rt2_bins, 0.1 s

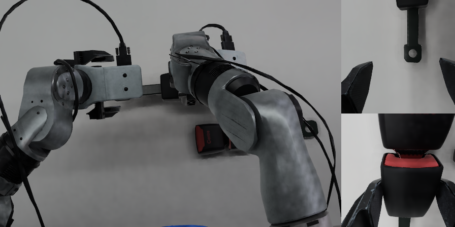R 322 -42 48, -1 -1 -100, -100 0 1, 50. L 323 81 102, 23 -40 -89, -97 2 -25, 70. Camera 88 10 964, 20 -2 -98, -10 -100 0

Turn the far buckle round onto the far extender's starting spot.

0 128 128 129 128 128 128 150 128 128 128 128 128 128 35
